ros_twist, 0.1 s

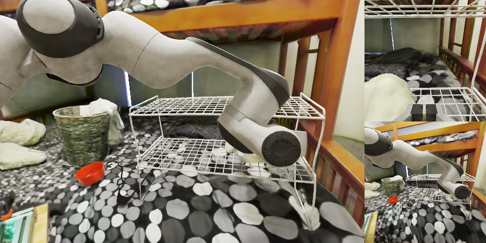R 777 -89 243, 72 63 -30, 66 -75 0, 3. Camera 251 -450 491, 50 82 -30, 85 -53 -4

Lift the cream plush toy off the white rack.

twist: {linear: {x: -0.028, y: -0.025, z: -0.001}, angular: {x: 0.00, y: 0.00, z: 0.00}}
gripper: {position: 0.000}
